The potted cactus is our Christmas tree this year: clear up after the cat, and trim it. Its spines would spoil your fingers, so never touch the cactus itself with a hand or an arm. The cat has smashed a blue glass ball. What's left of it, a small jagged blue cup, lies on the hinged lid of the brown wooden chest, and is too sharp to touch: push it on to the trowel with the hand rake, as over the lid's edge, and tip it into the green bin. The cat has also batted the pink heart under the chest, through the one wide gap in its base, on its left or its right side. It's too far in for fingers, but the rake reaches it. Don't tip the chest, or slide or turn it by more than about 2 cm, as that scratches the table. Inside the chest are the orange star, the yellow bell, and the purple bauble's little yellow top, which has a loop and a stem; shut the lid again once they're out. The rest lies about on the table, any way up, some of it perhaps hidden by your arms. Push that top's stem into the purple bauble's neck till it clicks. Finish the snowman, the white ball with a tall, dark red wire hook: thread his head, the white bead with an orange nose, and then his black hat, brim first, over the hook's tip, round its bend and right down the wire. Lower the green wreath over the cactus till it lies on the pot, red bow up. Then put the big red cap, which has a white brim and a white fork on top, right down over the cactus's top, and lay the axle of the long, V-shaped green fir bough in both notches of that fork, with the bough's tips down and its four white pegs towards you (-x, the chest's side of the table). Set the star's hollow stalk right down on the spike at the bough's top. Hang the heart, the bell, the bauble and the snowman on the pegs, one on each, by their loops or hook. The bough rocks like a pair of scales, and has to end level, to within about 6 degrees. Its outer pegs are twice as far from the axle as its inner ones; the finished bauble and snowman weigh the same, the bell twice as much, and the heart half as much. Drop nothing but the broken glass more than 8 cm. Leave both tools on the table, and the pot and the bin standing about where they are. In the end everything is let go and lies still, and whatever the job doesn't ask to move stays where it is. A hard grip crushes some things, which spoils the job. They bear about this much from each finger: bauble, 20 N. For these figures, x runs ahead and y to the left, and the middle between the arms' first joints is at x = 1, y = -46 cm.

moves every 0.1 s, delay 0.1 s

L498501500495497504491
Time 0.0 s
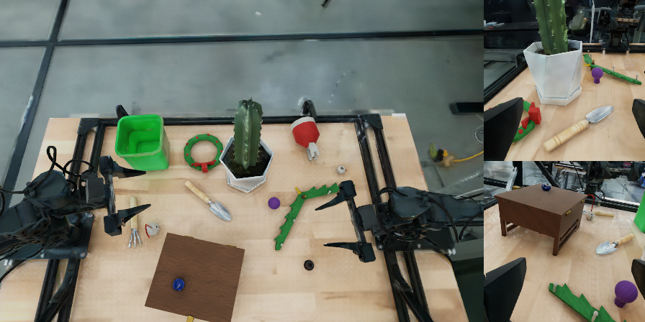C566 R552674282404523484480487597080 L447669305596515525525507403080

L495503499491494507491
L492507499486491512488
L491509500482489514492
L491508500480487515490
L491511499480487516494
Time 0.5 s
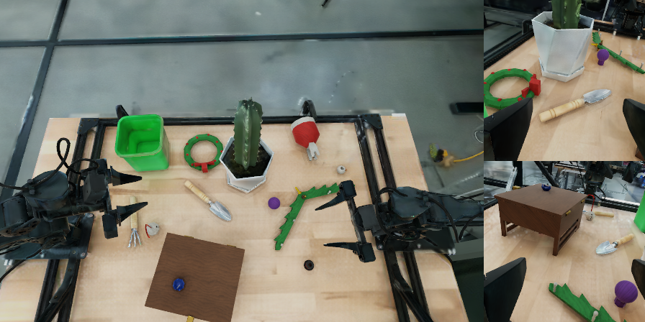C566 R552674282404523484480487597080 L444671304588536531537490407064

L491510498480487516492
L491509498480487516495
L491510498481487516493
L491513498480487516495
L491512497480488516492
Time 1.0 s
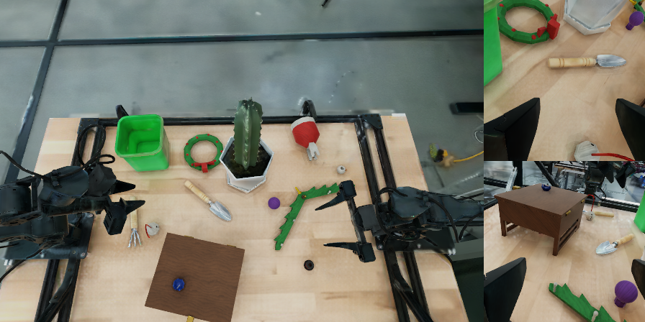C566 R552674282404523484480487597080 L440676302567568530561473426053

L491512497480488516495
L491512495480488516493
L491513496480488517495
L491513495479488517492
L492513495479488516495
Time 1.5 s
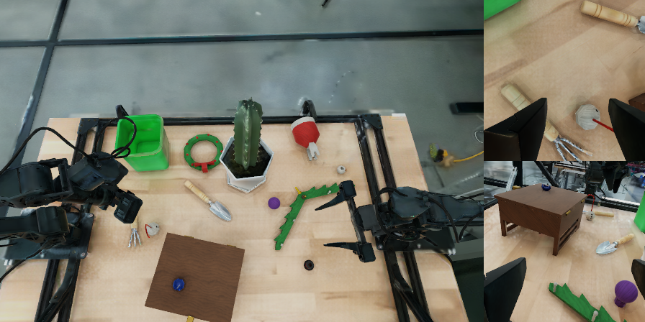C566 R552674282404523484480487597080 L435683300539591511583471452043

L492514495480488516500
L492514495480488516500
L492516495481488515500
L493516494483489514500
L495516494488492511500
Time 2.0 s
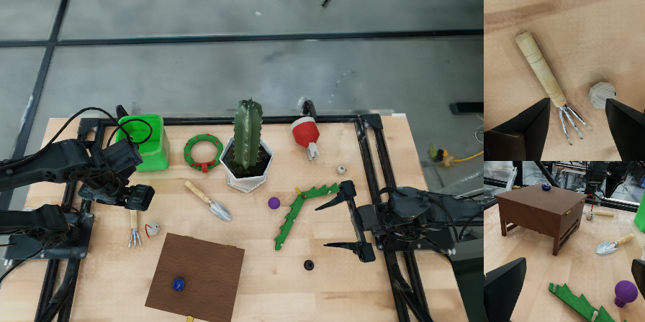C566 R552674282404523484480487597080 L432690298515597483596481480040

L497515495491495508500
L499509498495497503500
L499503499
hold
hold
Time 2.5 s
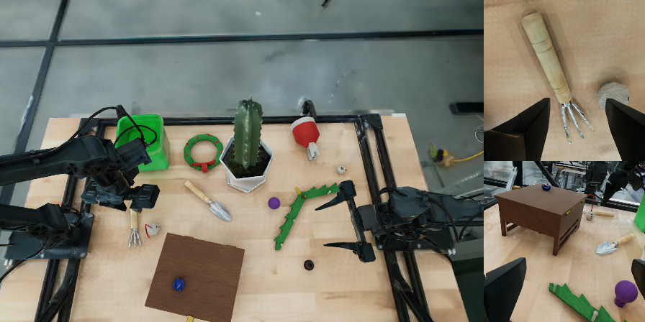C566 R552674282404523484480487597080 L431694296509596473599487488040

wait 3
L499502500501496505500
L498503500501492508500
L495503501501486513500
L494503501501482515500
L495505500501484514500
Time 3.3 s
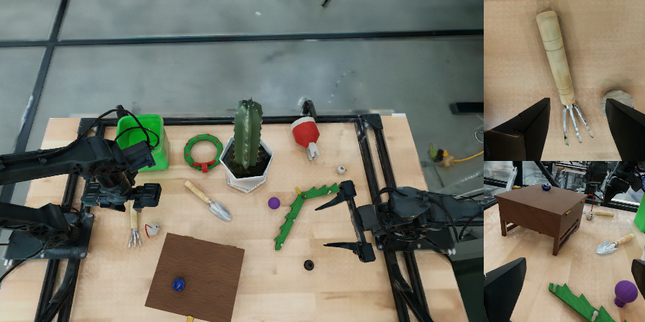C566 R552674282404523484480487597080 L430695296501597475600499501040

L496508500501486512500
L497514498501492508500
L497520497501495504500
L497521496
L498519496
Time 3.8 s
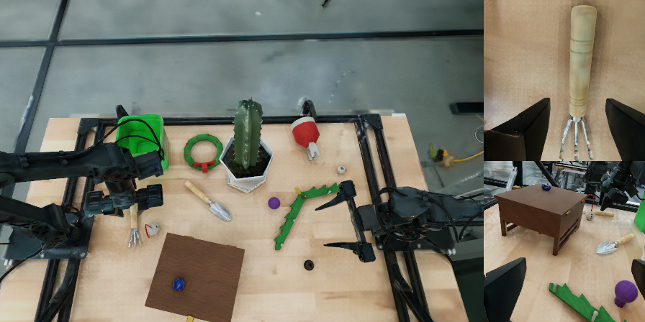C566 R552674282404523484480487597080 L428702295490596474597515518040

L499514496
L499511497
L499505499
hold
L500500500500500500467
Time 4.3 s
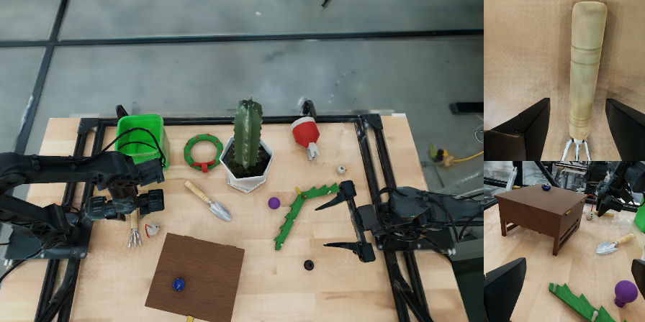C566 R552674282404523484480487597080 L427707294490596475597515519040

L500500500500500500467
L500500500500500500479
L500500500499500500491
L500499501500500500491
L500499500500500500491
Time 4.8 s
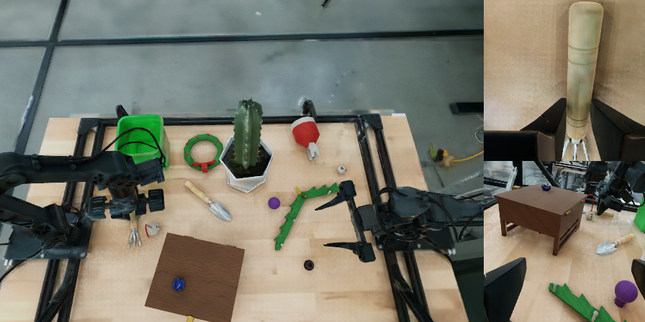C566 R552674282404523484480487597080 L427707294490596474597515519016

L500494500
L500487500
L500481500
L500477500
L500479500
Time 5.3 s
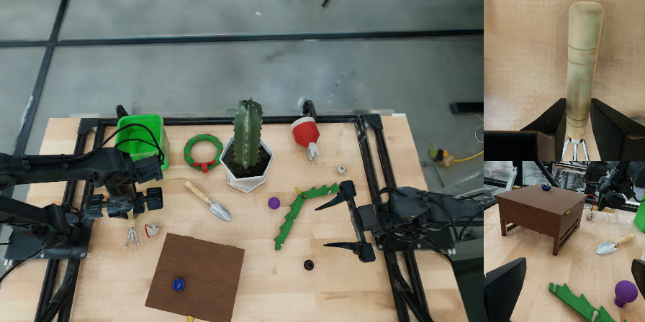C566 R552674282404523484480487597080 L427702294490596474597515519016

L500482500
L500490500
L500496500
hold
hold
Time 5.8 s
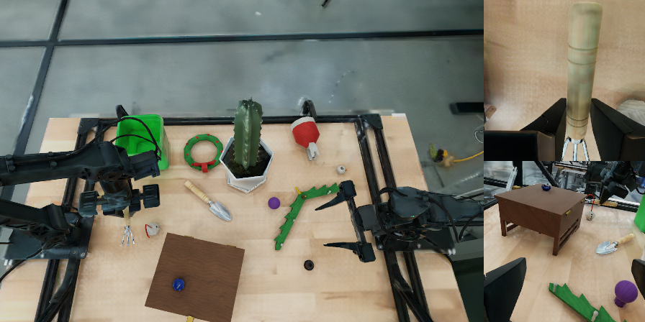C566 R552674282404523484480487597080 L427696293490596474597516519016

hold
R498488504504499502492 L505488499500501497490
R496477508508497505492 L509476496499502494490
R488469510515494510488 L521467490498504485490
R483469510520492513492 L530464484497506477490
R478473509523491515490 L536466482497507473490
R477479509524492516493 L536470482496508473490
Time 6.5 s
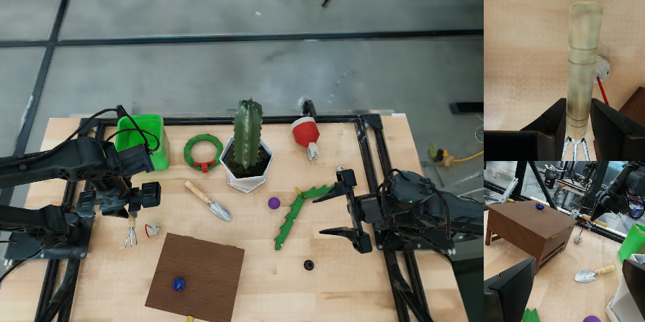C566 R547663287403513481477463590065 L436683289511596472599493513016

R475485507524492516491 L535473481496508473490
R475488506524492515494 L535475481496507473490
R474489505525492515492 L534477480496507473490
R473492505524492515494 L534478481496507474490
R472492504524492515492 L534478481496508474490
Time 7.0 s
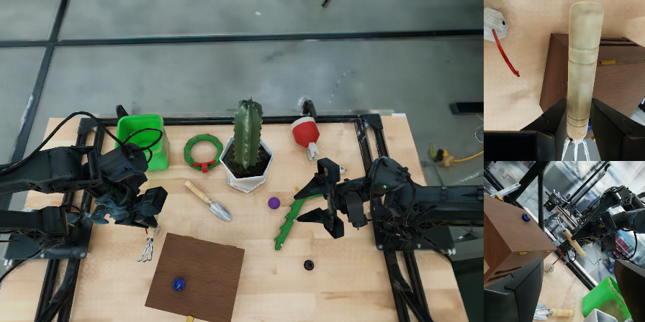C566 R534657290405498469481426564052 L454670281549580465586448502016

R472494502524492515495 L534479480496508473490
R470496501524492515492 L534479480496508473490
R469496500525492515494 L534479481497507473490
R467497498524492515495 L533481481496507474490
R466499496524491515500 L532481481496507473490
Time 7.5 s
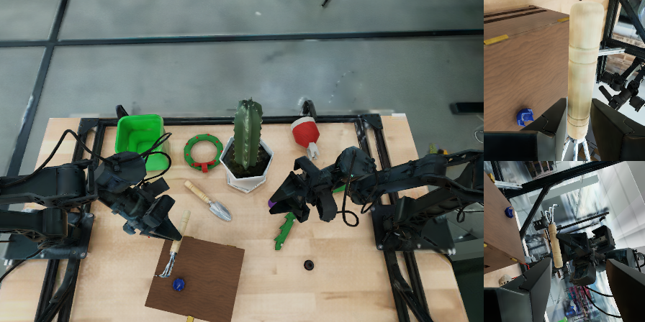C566 R519655290413489452497404527040 L472660272574548454553415496016

R464499494523492515500 L529483482496507475490
R463499491521493513500 L527484484497506478490
R469499488514495509500 L521488489498505483490
R475500489508497505500 L515492492499503488490
R487500493503499502500 L507497495499502494490
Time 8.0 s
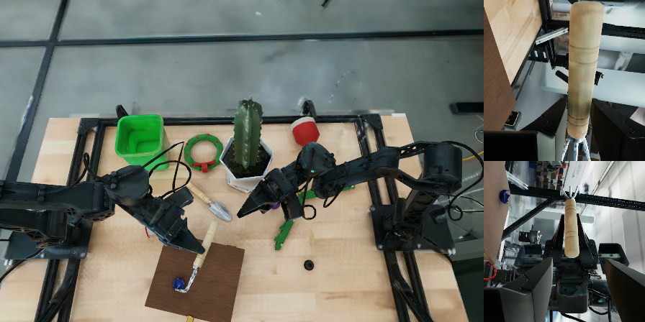C566 R502655285422488438517402497039 L486653265581517444518402496016

R495499498 L502499498
hold
hold
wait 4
R492497492
R485494484499501499500
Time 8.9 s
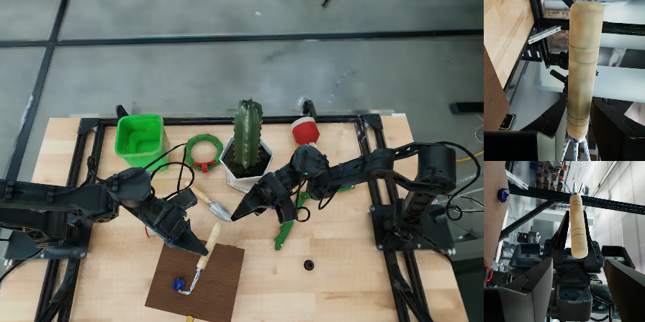C566 R499655284423488438518402495039 L487653264581514443514401496016

R481493481
R481495484
R485496489
R489497492
R494498496
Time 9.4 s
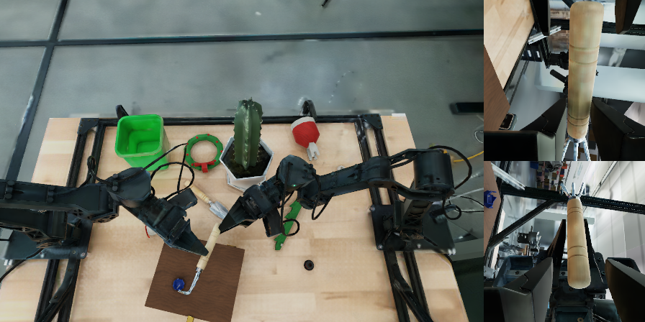C566 R492652276422489438517402496039 L487653264581514443514401496016

R498500498
R500500500500501500468
R500501500500501499468
R499500500500500500480
R500500499500500500491
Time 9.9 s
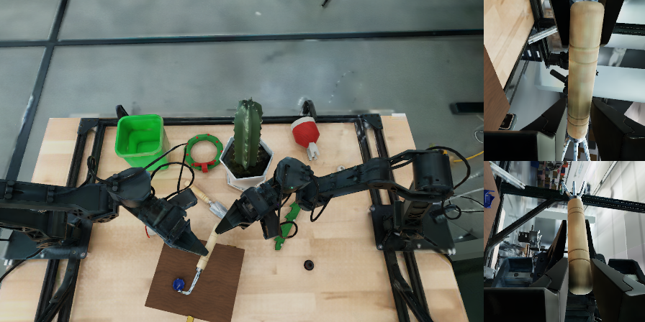C566 R491652275421489439517402496017 L487653264581514443514401496016

R500499500500500500491
R500500500500500500491
hold
hold
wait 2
L500500500500500500514
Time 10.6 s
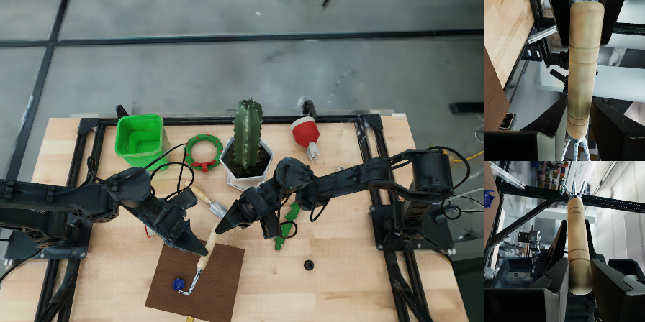C566 R490652275421489439517402496017 L487653264581514443514401496016

L499500500
L499501501500500500517
L498500501500500500508
L489498509500500500505
L479497516
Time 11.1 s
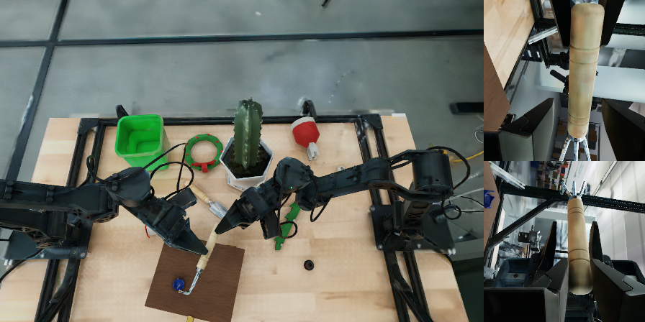C566 R490652275421489439517402496017 L486652265581514444514401497034

R506499491495502498490 L473496521501500500500
R513497484491505496490 L471496523502501500500
R521502475483508492490 L476502526507504499500
R525507473478510490490 L482506528512508498500
R528511472476512489490 L492512530519512496500
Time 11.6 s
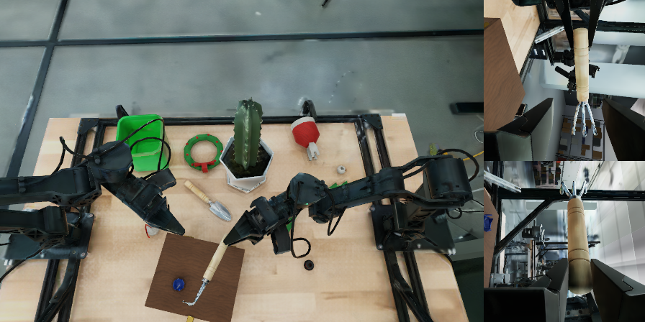C566 R497653268416487447509401510017 L474651276579517442514401490035

R528513475476512489490 L499515533523515495500
R528516476476512489490 L505518531525516494500
R527516478475512489490 L507519528525516494500
R527518479475512489490 L509520526525516494500
R527519479475512489490 L510521526526516494500
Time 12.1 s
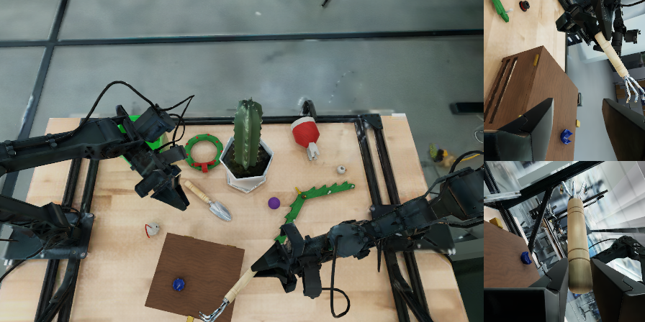C566 R511660256405490472496412548017 L474660291565537433498413450035

R527521481476512488490 L510522526526516495500
R527522482476512488490 L510522525525516495500
R526524485476513488490 L509523523525516494500
R526525484476513488490 L509524523526516494500
R526526485476513489490 L507524522526516494500
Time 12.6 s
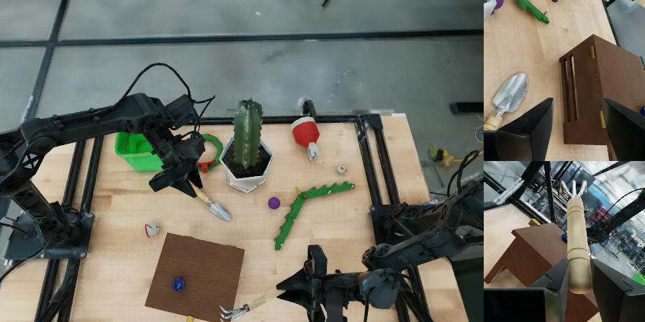C566 R525670247400504495494439579017 L478671304551561439474443422035

R525526486476513489490 L505525521525516495500
R524528488476513489490 L502527520525516495500
R524530489476512489490 L499529519526516495500
R522534492476512489490 L491531515524515495500
R520535494477512489490 L485531512521513495500
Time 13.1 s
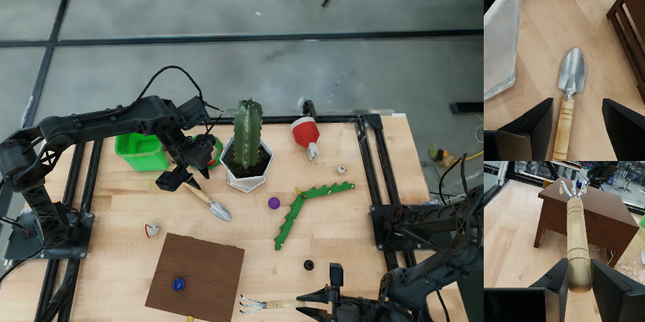C566 R538685240404526511505476597017 L478685313541581457447483417035

R513537501481510490490 L482525506514509497500
R507536505483509492490 L482521501509505499500
R497530509489506495490 L489511500504502499500
R492523510494503497490 L497504500
R494511507
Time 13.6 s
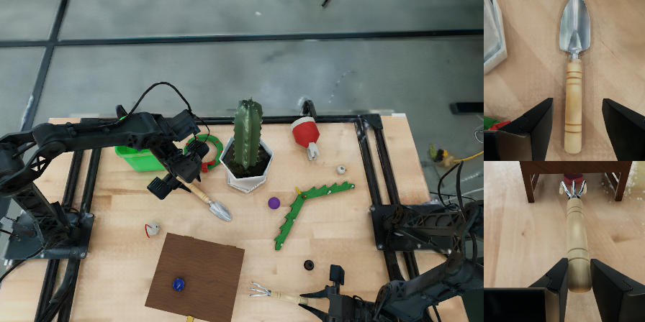C566 R542701242411543516519503598017 L471695315539586468437500422035

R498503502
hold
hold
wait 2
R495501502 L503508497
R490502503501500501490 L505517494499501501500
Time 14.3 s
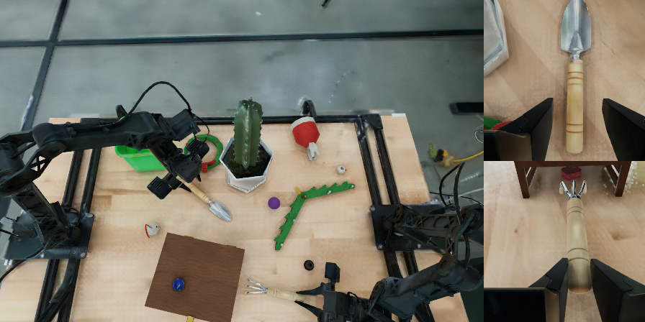C566 R540703243412544516520503598017 L472695315539586469437500422035

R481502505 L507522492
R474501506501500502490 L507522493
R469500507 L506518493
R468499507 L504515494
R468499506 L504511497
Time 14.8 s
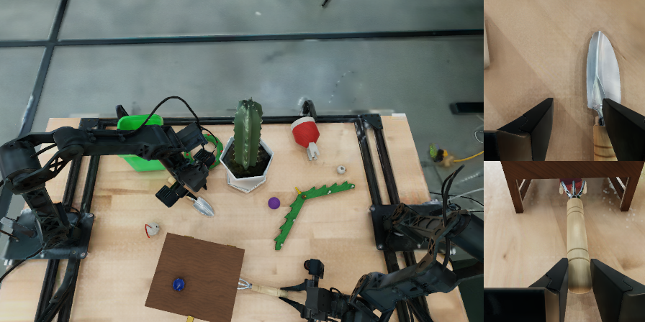C566 R529703246411542517520502598017 L475704312539586467436499423035

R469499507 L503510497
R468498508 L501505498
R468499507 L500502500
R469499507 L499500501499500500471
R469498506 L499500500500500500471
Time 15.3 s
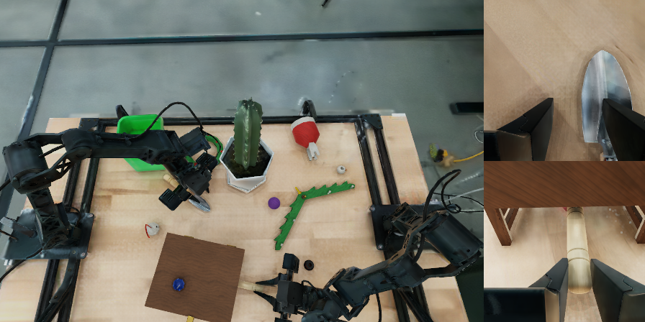C566 R513703249411543517520503598017 L476707311539586467436499423030

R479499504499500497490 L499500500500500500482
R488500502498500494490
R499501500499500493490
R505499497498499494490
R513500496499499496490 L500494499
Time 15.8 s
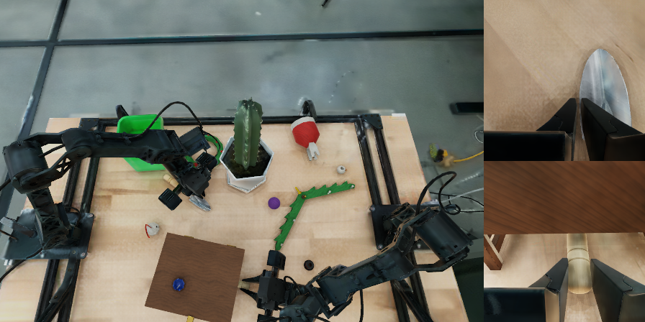C566 R507704250415550516520502598017 L476707311539586467436499423003

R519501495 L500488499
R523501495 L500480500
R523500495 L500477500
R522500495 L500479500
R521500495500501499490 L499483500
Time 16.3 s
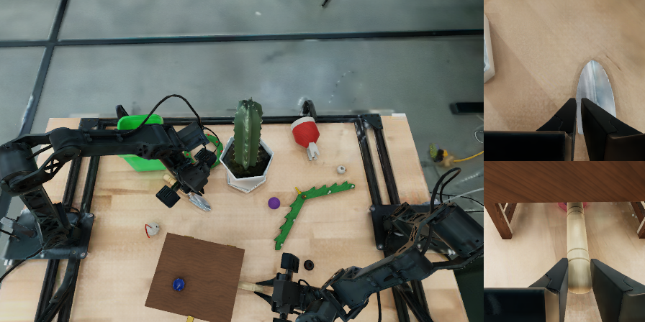C566 R516703248416552515519502598017 L476700311539586467436499423003

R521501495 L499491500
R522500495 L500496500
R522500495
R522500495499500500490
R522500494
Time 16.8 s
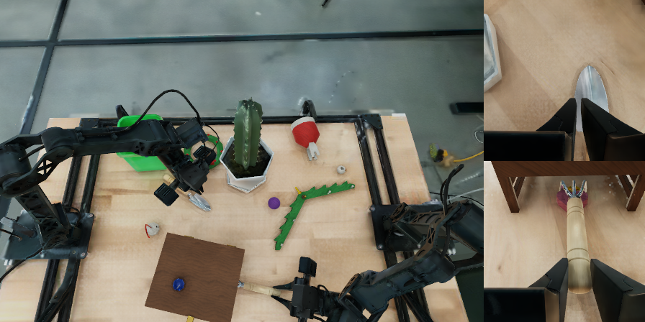C566 R527703246417553516520502598017 L476696311539586467436499423003

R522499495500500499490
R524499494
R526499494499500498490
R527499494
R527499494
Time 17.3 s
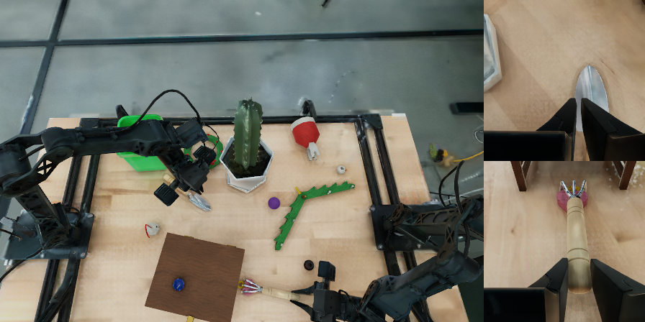C566 R539703243418554515520502598017 L476696311539586467436499423003

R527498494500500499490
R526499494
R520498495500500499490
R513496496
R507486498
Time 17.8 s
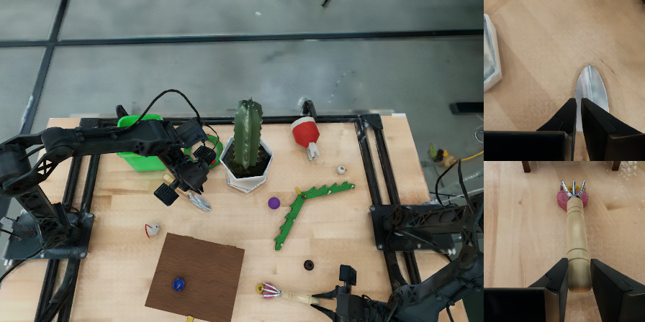C566 R551702241418556515520502598017 L476696311539586467436499423003

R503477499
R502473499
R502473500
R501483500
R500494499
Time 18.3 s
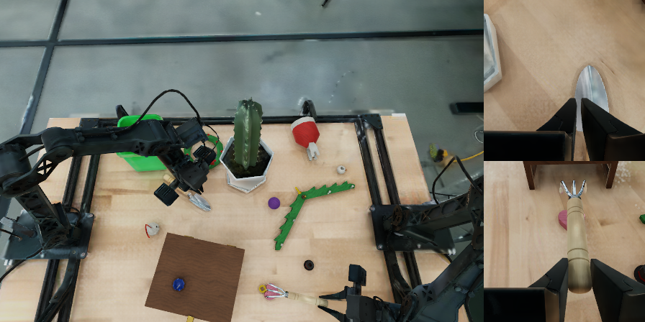C566 R553692241418556515520502598017 L476696311539586467436499423003

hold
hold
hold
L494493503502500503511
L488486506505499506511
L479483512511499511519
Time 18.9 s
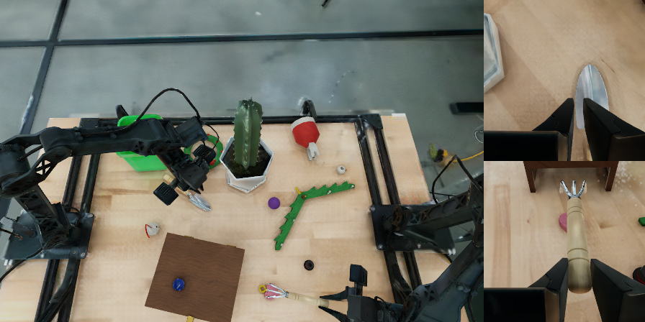C566 R553691241418556515520502598017 L475694312537587469436499423009

L470486516514499516513
L470490519516499517519
L470496518516500517513
L478503515514500514508
L482508512511500512500
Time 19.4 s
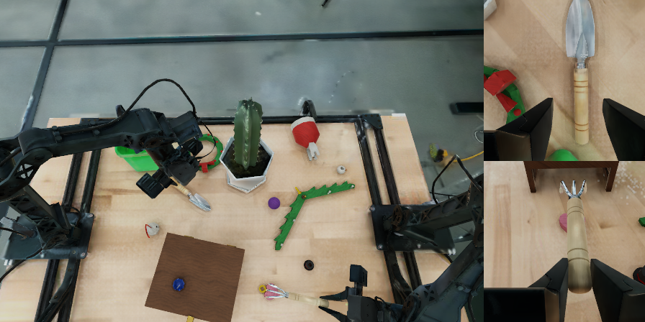C566 R553691241418556515520502598017 L461689319512599490437500422036

L490513508507500508500
L493516504504500505500
L498510501
L499504501
hold
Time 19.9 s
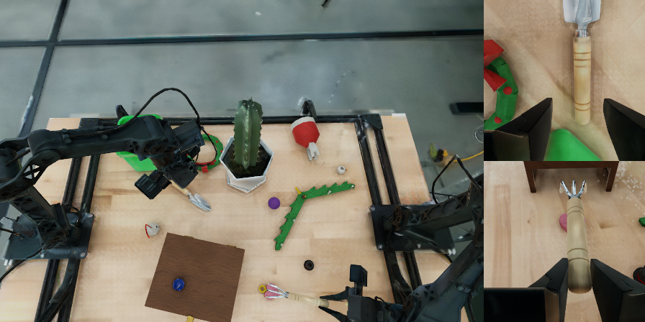C566 R553691241418556515520502598017 L457694322501600499436500423036

hold
L499509496500497500500
L497518493500495501500
L497523494500495501500
L498522498
L499519500
